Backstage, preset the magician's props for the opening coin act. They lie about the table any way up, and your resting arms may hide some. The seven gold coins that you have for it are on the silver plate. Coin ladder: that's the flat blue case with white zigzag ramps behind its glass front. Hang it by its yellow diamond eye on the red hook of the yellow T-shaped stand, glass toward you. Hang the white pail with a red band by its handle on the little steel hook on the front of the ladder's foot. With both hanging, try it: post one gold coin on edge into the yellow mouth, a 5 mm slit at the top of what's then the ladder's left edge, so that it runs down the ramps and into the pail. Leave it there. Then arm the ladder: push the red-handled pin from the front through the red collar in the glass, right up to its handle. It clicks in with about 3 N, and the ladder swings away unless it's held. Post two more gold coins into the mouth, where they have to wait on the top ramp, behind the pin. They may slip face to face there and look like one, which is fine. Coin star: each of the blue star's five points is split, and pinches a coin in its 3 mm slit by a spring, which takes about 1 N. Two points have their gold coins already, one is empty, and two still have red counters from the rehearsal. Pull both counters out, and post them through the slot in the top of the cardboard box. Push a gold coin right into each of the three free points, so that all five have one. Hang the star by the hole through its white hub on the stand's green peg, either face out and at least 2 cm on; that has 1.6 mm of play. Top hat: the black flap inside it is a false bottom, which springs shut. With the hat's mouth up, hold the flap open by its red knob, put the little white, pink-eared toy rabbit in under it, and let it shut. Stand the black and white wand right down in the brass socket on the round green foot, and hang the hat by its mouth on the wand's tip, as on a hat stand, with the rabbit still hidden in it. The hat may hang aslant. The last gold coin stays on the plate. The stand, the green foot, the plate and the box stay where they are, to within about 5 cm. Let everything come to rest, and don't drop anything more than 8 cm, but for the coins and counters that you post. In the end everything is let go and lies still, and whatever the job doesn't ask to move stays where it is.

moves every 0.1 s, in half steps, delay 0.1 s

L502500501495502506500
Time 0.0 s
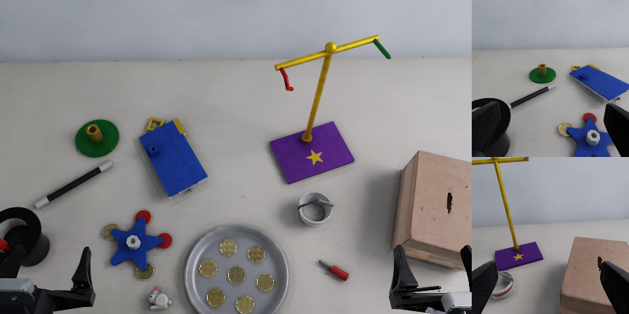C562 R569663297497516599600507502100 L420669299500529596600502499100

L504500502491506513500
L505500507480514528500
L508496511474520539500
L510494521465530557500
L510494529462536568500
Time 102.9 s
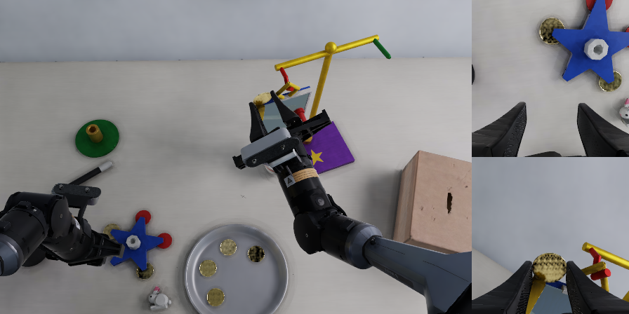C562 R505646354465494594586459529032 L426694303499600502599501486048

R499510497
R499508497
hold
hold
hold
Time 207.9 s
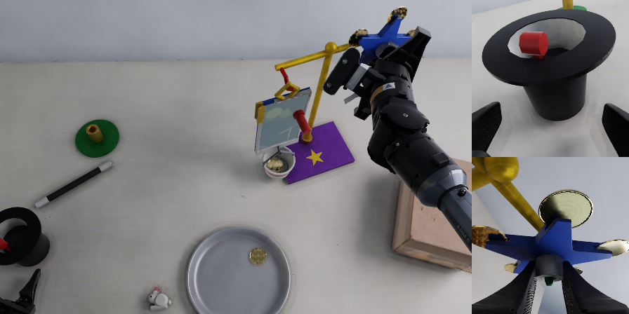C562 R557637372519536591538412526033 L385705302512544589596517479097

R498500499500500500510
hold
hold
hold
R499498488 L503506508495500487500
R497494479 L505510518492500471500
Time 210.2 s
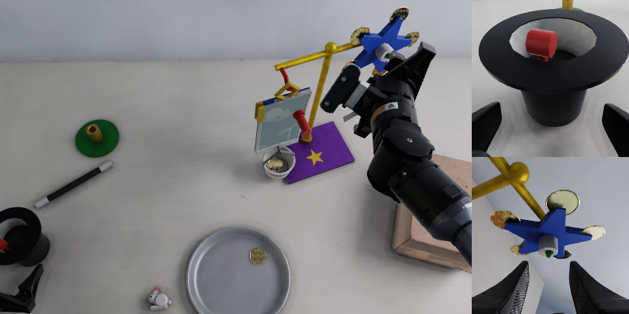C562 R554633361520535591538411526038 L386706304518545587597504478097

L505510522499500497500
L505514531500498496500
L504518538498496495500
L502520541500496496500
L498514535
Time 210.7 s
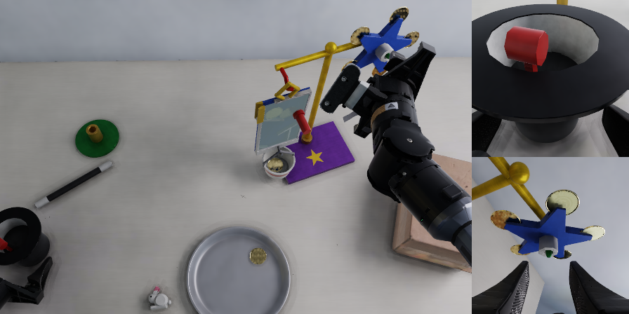C562 R554633361520535591538411526038 L389711311522546586597499476097

L497508530
L494502522
L494500517
L493496510
L492494507
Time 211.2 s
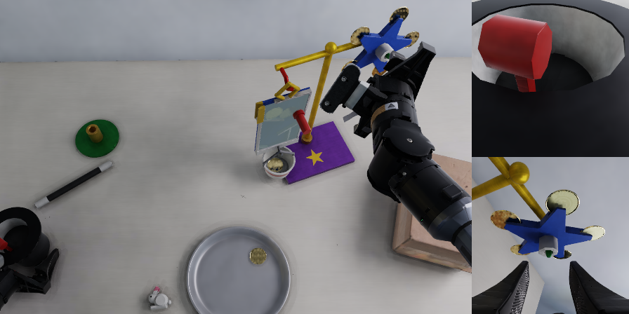C562 R554633361520535591538411526038 L390712314521546586597499476097

L493494505
L493494505
L493494505
L494494504
L496496503
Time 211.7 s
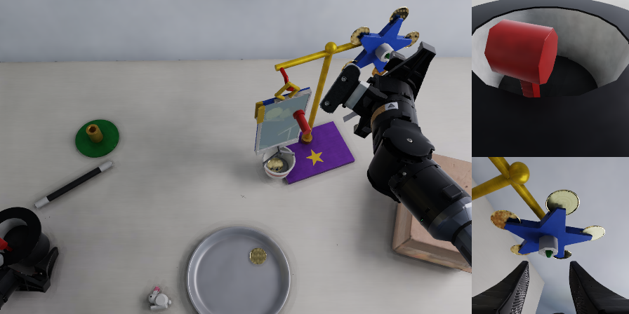C562 R554633361520535591538411526038 L389712314520545587597500478097

hold
hold
L500498500500500500465
L500498500500500500465
L500500500500500500479
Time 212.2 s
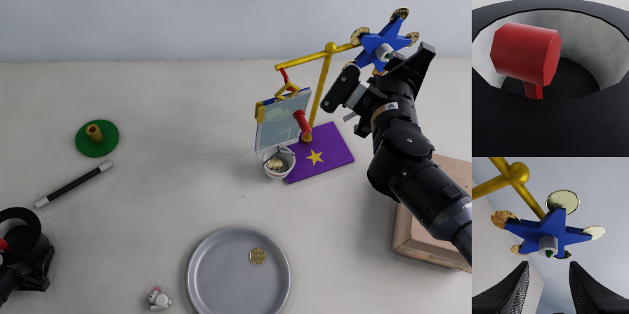C562 R554633361520535591538411526038 L389712314520545587598500478074

L500500500500500500489
L500500500500500500488
L500500500500500500488
L500492500
L500484500
L503470504500502500490
L508454506503504499490
L531446518504516497490
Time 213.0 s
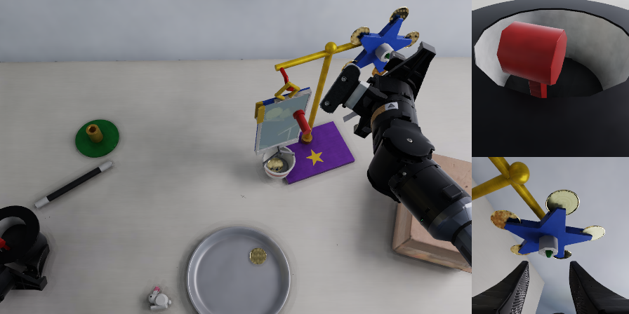C562 R554633361520535591538411526038 L388708315519546587597501478074

L551446527502524496490
L583458543501540498490
L601470552501548498490
L623482554503558499490
L634488553503562499490
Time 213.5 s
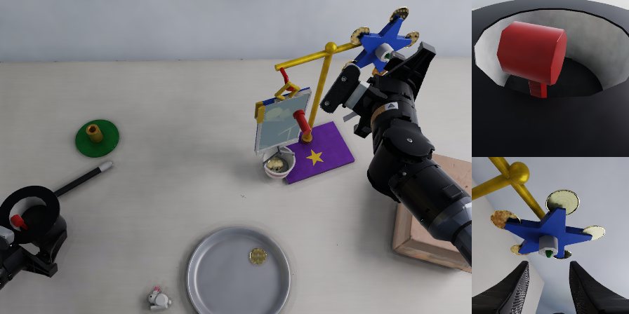C562 R554633361520535591538411526038 L408702324546546576585500448074

L643492544502562501490
L649494533503562499490
L649496518501560498490
L646496507501558498490
L629496497502548496490
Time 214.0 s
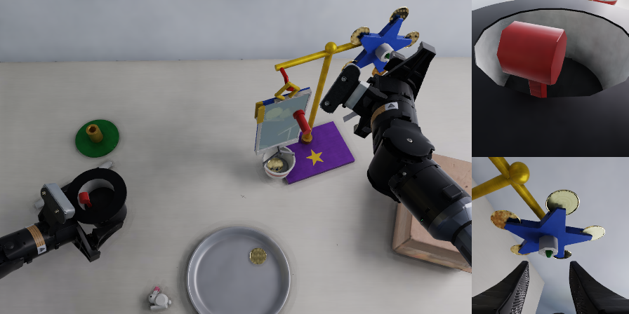C562 R554633361520535591538411526038 L436702330572547551557501418074

L609496491502540496490
L578496492500528496490
L553492497502518496490
L528490503502510496490
L511490505
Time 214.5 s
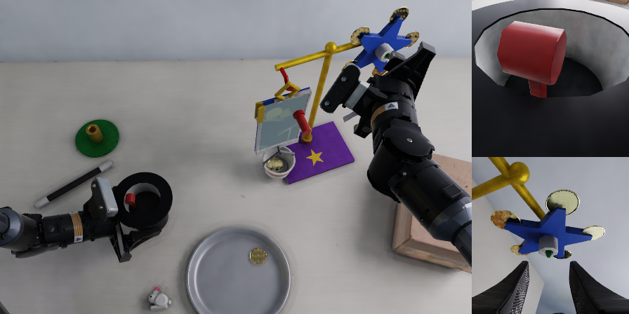C562 R554633361520535591538411526038 L452703327581547534538500408074

L504490506
L503492504
L503492504
L503492504
L503492504
L502492501
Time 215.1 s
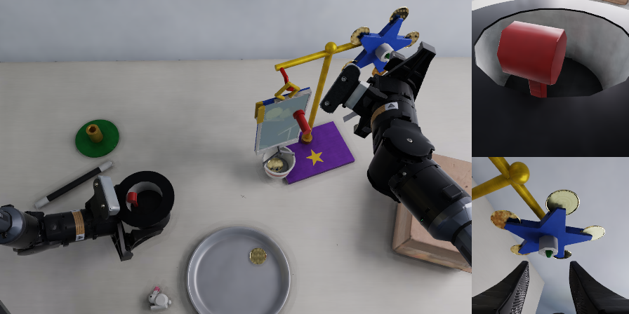C562 R554633361520535591538411526038 L453702328582546534538500408074

L502494501
hold
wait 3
L500504500
L500510500
L499522502
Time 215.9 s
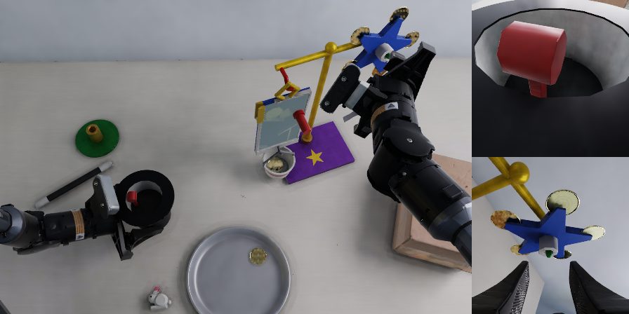C562 R554633361520535591538411526038 L453703327583545533538499407074

L499532502
L498538504
L497540505
L497532505
L497524505
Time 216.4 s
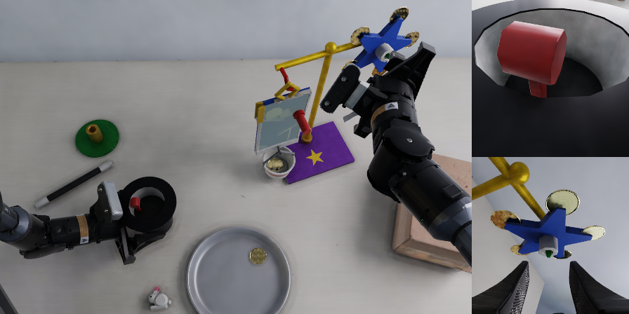C562 R554633361520535591538411526038 L453710327583546533537499407074

L498514504
L498510504
L498506504
L498502504
L498500504502498501516
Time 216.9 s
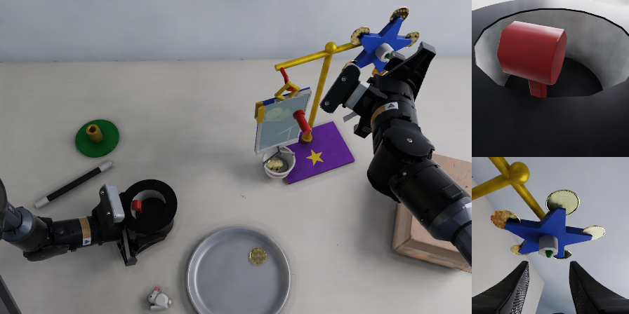C562 R554633361520535591538411526039 L453712327583545533537500407076

L498500504500498500516
L499502502500498500510
L496508500
L496508498
L496508498
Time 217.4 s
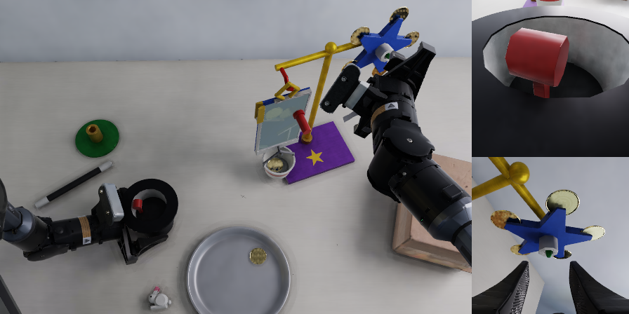C562 R554633361520535591538411526039 L453711328583544534538500408088

L497508496
L497508496
L499508497
L499506497
L499504497
hold
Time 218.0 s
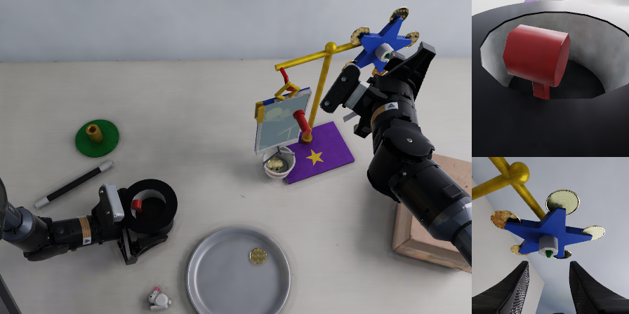C562 R554633361520535591538411526039 L453711328583545534538500408088

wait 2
L496498496
L489494495
L480488490
L471482486
L464476482
L462476477
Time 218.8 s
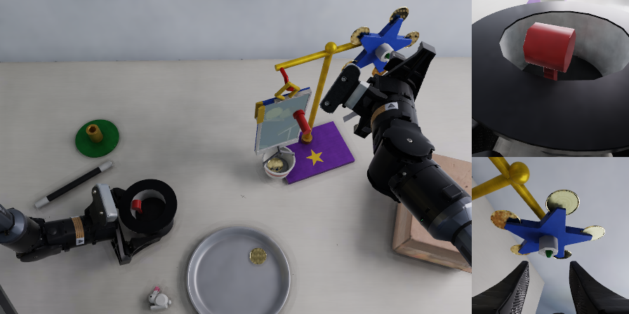C562 R554633361520535591538411526039 L447709327582545535539501408088

L467478477
L473480478
L482482482497502501500
L487486485
L489490490497500501500
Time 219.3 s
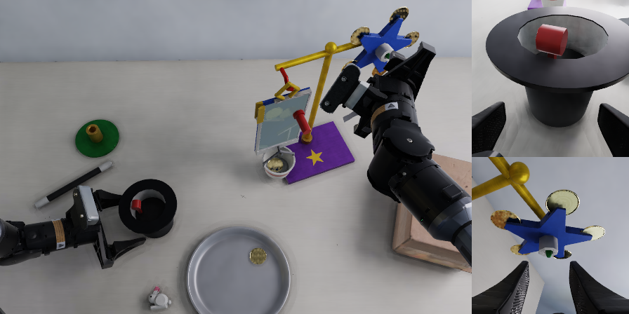C562 R554633361520535591538411526039 L442706325582545535539502408088

L488494492498498504500
L488496496497494505467
L487498500496492507467
L483500503496490509481
L479502507496486512500
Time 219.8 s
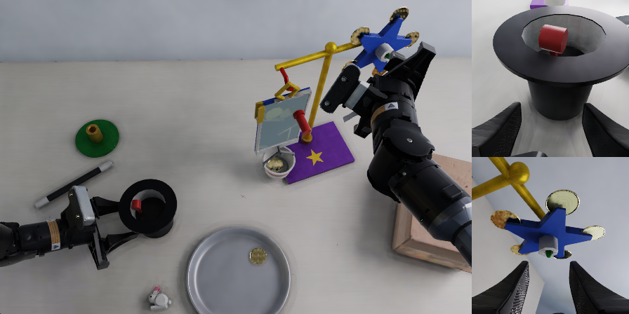C562 R554633361520535591538411526039 L440706325579549538542503409056

L472502511495482515500
L467502513495480515500
L456502516495474520500
L447502516493468523500
L431498517491458527500
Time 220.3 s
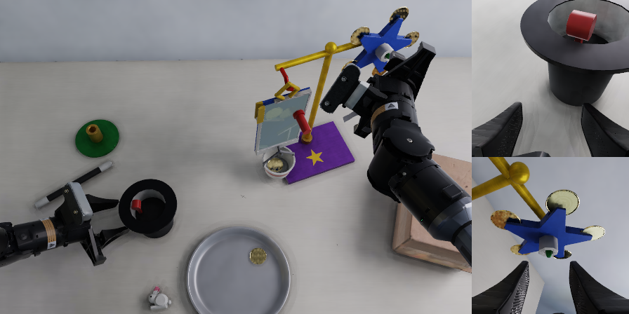C562 R554633361520535591538411526039 L432707328564560547554507416056

L416496517489448530500
L411490514486436529500
L408488510482428527500
R493510496495500502500 L428484505480418514500
R483520494490498502500 L449482499479414503500
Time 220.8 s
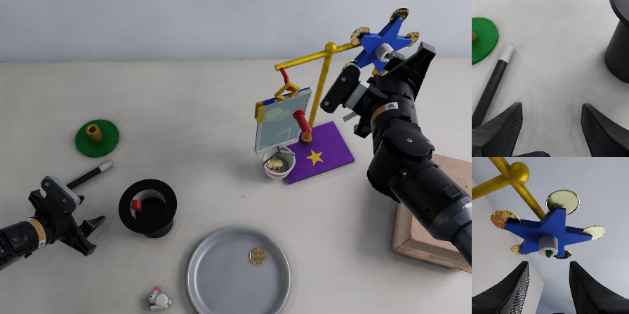C562 R554633361520536591539412527039 L416705331530574560581513443056

R461544485480492504500 L484482488478408487500
R444562479471488504500 L505484480478406476500
R418588464458482504500 L527490464477406466500
R401606451449478504500 L536496451475408461500
R389608436446472505500 L544502433474412458500
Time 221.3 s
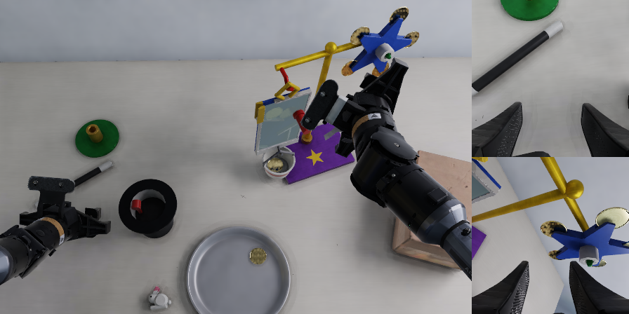C562 R542646354511555582538421548039 L418702326503582557600495501056

R382604426445470507500 L549506424471418459500
R378596422448466510500 L551508416470426461500
R376588421448464510500 L551508414469432463500
R370580429450464515500 L557508417469442469500
R362574436453464519500 L559506420467448472500
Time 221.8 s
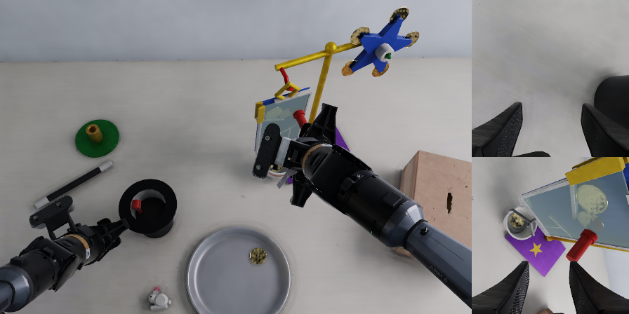C562 R515667337488584553526451583039 L430704309502593537580477555056

R350568451455464527500 L568500426466456479500
R342562462458466531500 L573492433467460481500
R336552470462466537500 L584482434466464488500
R333544473465468543500 L590476431464466491500
R331534477470470548500 L580476428466472497500
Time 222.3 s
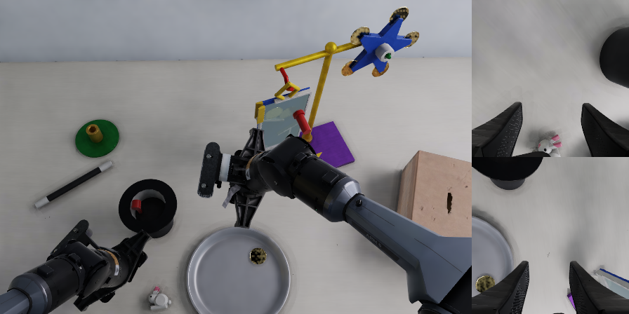C562 R487679329462590523513481597039 L445703296505598518563483576056

R328526482473472551500 L568478426466476501500
R346516491480478550500 L545484440474482503500
R368510497484484546500 L531486455480486504500
R404504504491490536500 L515492474489492504500
R432500507496496527500 L507494486495496502500
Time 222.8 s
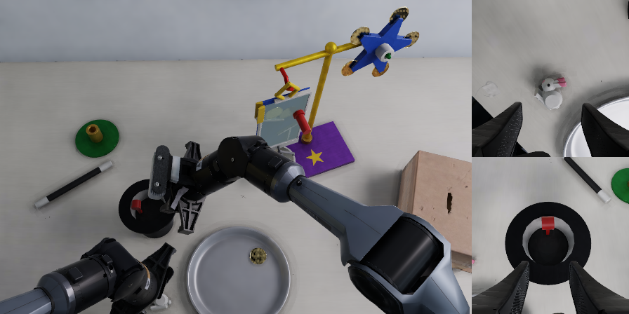C562 R457684325434575500501500600039 L455700285504600502554496584056

R462498510499498515500 L503496495
R479496510502500510500 L502498496
R489498508
R494500508
R496502509
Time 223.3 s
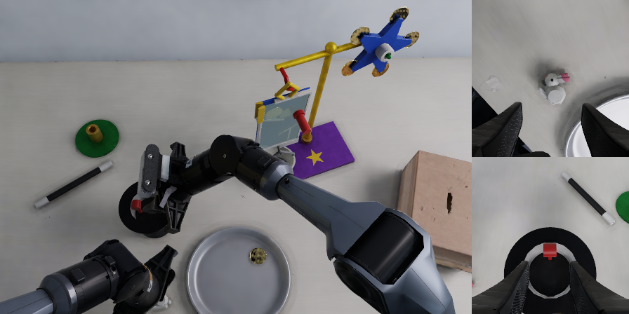C562 R453684326429571499499501600039 L456700284503600501554497584056

R496502509
R496502507
R497502505
hold
hold
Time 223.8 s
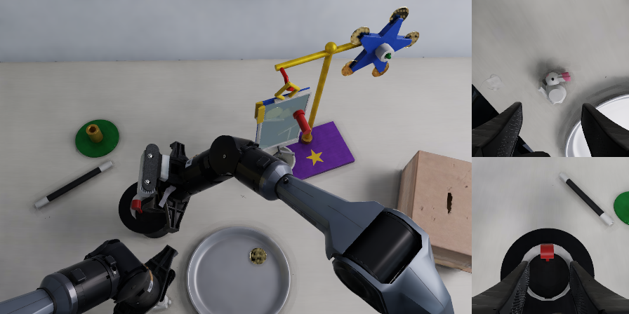C562 R452685326429570500500500600039 L456699284503600501554497584056

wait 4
R502500501 L499506502500502500500
L499514502500506500500
R497504501 L501530503500512500500
R494506499 L503544504500518500500
R486514497 L501556503502520501500
R478522496 L498558499503518499500
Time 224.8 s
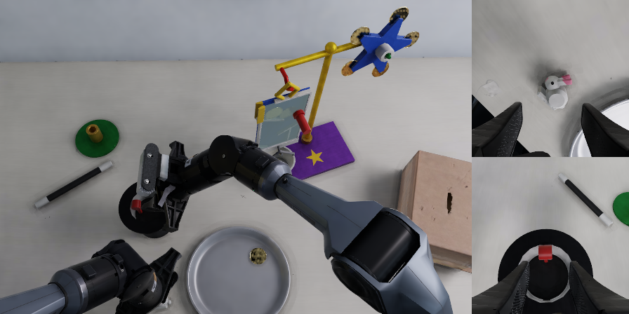C562 R452685327429570500500500600039 L456705285502600499559500581056

R472528493 L498550499503514499500
R470530494 L498538499501508498500
R474524494 L498526499
R478518496 L496518498
R486510497 L496512498
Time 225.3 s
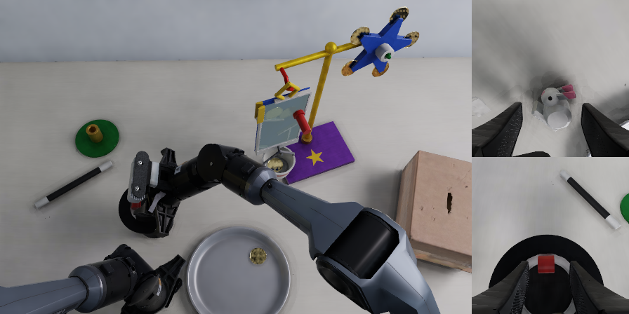C562 R447691326429570500499500600039 L456712285502600500563499577056

R490506497 L496508498
R495502497 L495506497
R495500497 L495504497
R496500498 L495504497
R497500496 L496504498
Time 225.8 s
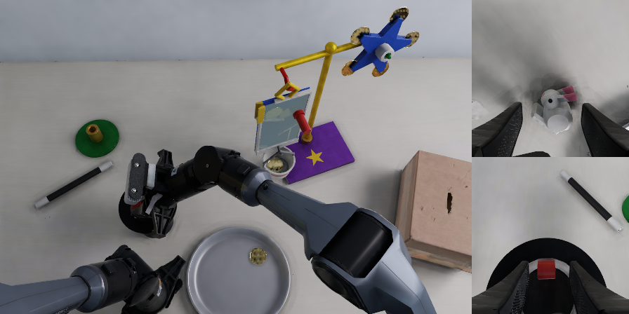C562 R446692326429570500499499600039 L456713284502600500564499577056

R497500496
R497500496
hold
hold
hold
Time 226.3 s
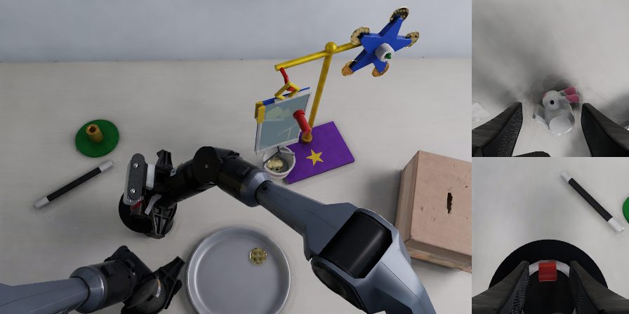C562 R445692326429570500499500600039 L456713284502600500564499577056

hold
R500500500500500500471 L498500499500500500469
R500500500500500500471 L498500499500500500469
R502500501500500500485 L500500500500500500483
R502500501500500500494 L500500500500500500490
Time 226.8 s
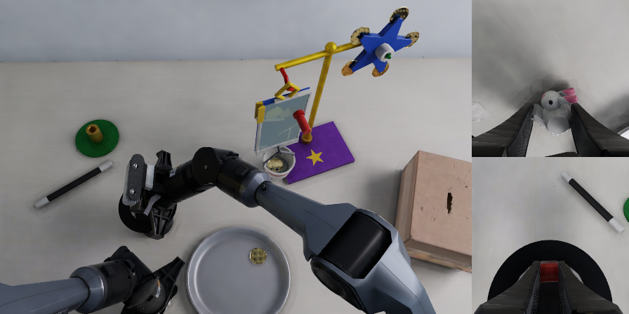C562 R445692326429570500500500600016 L456713284502600500564499577035

R502500501500500500494 L500500500500500500490
R502500501500500500494 L500500500500500500490
R504498502
R508496502
R513490500
R519486498
R528480498
R537478498
R541478498
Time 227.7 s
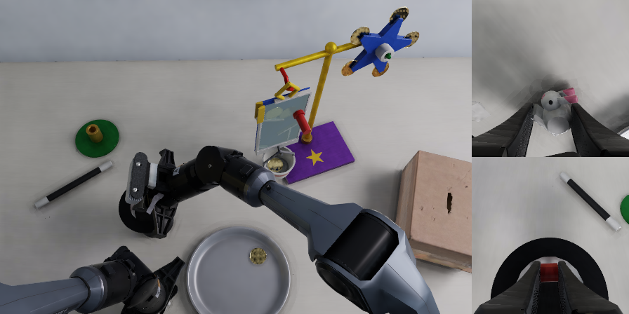C562 R448689326428570501501500600016 L456713284502600500564499577035

R546480498
R549486500
R550490498
R550498498 L500492500
R552502499 L500484500
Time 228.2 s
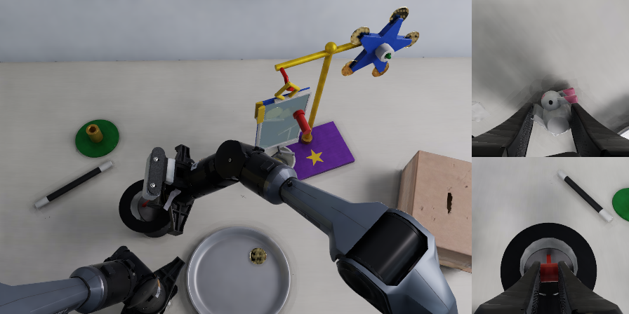C562 R456686326428569501502500600016 L456713284502600500564499577035

R550510498 L501464503
R550514498 L503448504
R544516497 L502426519501494503490
R539518497 L497412532503484504490
R530516497500496496490 L485406553503470508490
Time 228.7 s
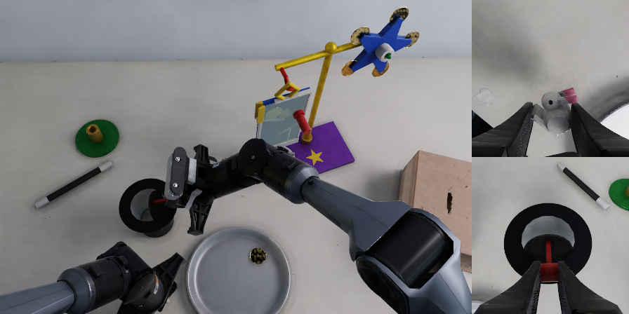C562 R464687326428569501502500600016 L456702287502600500560499580035

R524514496 L474406567501460512490
R515512496499498497504 L463414580500450513490
R513510495 L455420587500444513490
R511510496499498497490 L459438583501450512490
R511508496 L466454574500456509490
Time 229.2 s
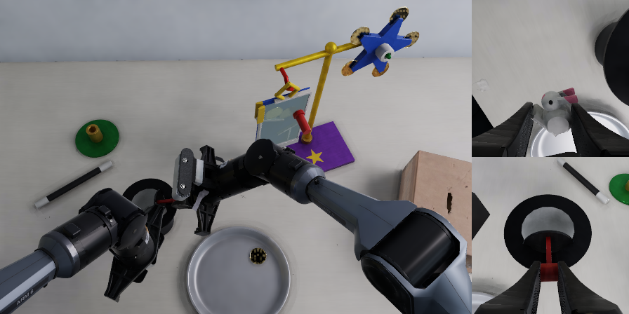C562 R465687326428569501501500600016 L451687302497600499532502595035

R509508495499498497504 L482472565502468505490
R506508496 L491482558501474503490
R504506496499498497490 L498490550502480501490
R504504497 L499492547503482499490
R502504496500498500504 L501494543501484498490
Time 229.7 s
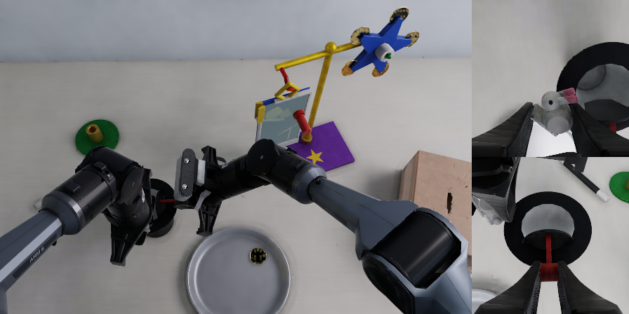C562 R466688326429570501501500600016 L450685314496600499514501599035

R502502496 L503494544501486498490
R499502497500498500490 L503496544502486496490
L503496544502484496490
R496500498500500500504 L504496542502484496490
L502496541502486496490
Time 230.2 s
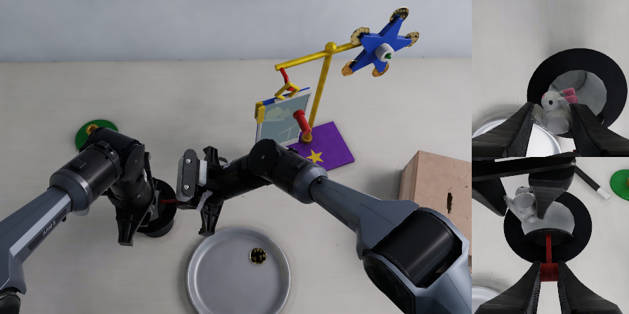C562 R467688326429570501501500600016 L451686321498600499507501600035

R498498499500500500490 L501494534502488496490
L500494527504490497490
R498500499500500500504 L501492516503494499490
L501492512
R498500499500500500490 L502492510
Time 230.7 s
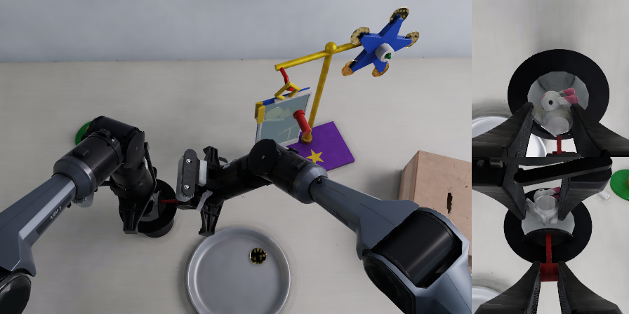C562 R467688326429570501501500600016 L451686325499600499503501600035

L500492509
R500500500500500500504 L500492509
L501492507
R498500499500500500490 L499492506
L498496504
